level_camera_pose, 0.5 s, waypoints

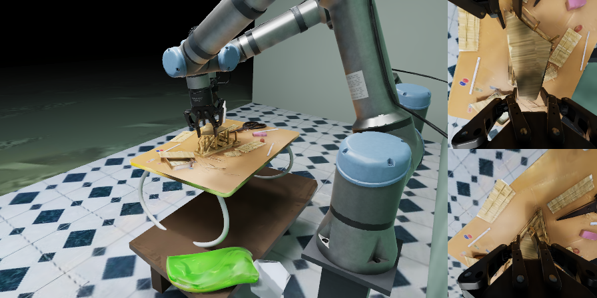R -63 360 1148, 3 100 -9, 94 1 35, 32. L -59 358 988, 13 99 6, 97 -11 -21, 56. Camera 441, 0 39 92, 100 0 0
R484590537503600491594501535032 L485589497513599506597489479056

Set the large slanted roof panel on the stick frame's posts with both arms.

R484589537502600491594501535040 L486589497513599506597489479062
